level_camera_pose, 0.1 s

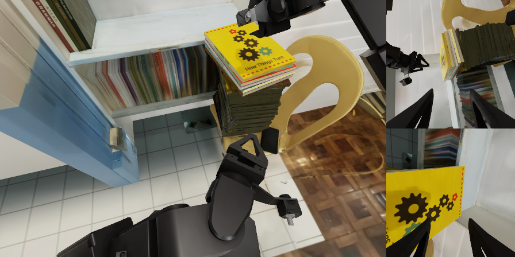R 160 265 487, -32 70 64, -31 -72 63, 49. L 110 326 144, 44 25 86, -11 97 -22, 49. Base. Camera 445, -1 87 50, 100 1 0
R540566372468570564469428563049 L527581286544525586489597478049 B500500500

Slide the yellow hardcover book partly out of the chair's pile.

R540566372468570564469428563050 L527581286544525586489597478050 B510498503
